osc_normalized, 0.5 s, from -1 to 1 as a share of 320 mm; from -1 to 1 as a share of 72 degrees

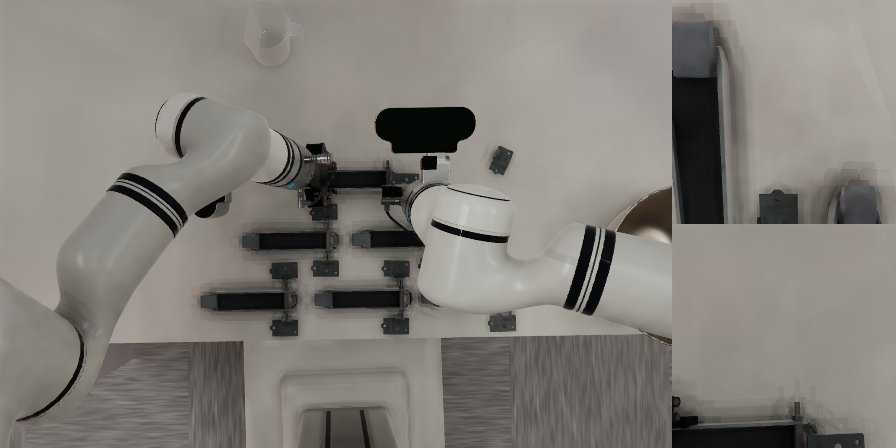R 361 -90 61, 21 -3 -98, 0 -100 3, 13. L 381 27 24, 0 -30 -95, 100 0 0, 30. Camera 295 20 720, 3 0 -100, -2 -100 0

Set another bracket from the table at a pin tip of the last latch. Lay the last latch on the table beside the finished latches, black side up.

[-0.005, 0.005, -0.007, 0.002, 0.001, -0.001, 0.79, 0.000, 0.001, -0.008, 0.000, 0.000, 0.000, 1.00]
